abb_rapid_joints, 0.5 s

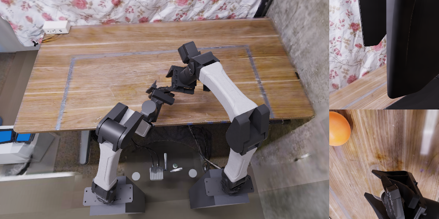R joints 21 107 102 -61 -10 117, 404 -23 189, 31 30 -90, -95 11 -29, 56. L joints -33 124 48 83 -11 27, 466 4 88, 92 -38 12, -30 -85 -43, 59. Camera -82 22 873, 47 -3 -88, -7 -100 0
T_ROB_R: MoveAbsJ [21.0,107.1,102.2,-61.4,-9.8,116.8], vmax, fine, tool0;
T_ROB_R: g_MoveTo 56.4;
T_ROB_L: MoveAbsJ [-33.3,123.8,47.6,83.2,-10.6,26.5], vmax, fine, tool0;
T_ROB_L: g_MoveTo 59.2;

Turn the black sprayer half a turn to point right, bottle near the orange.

T_ROB_R: MoveAbsJ [18.9,103.4,112.5,-74.0,-10.4,114.2], vmax, fine, tool0;
T_ROB_R: g_MoveTo 55.8;
T_ROB_L: MoveAbsJ [-31.2,125.1,52.9,77.5,-8.7,23.3], vmax, fine, tool0;
T_ROB_L: g_MoveTo 58.6;
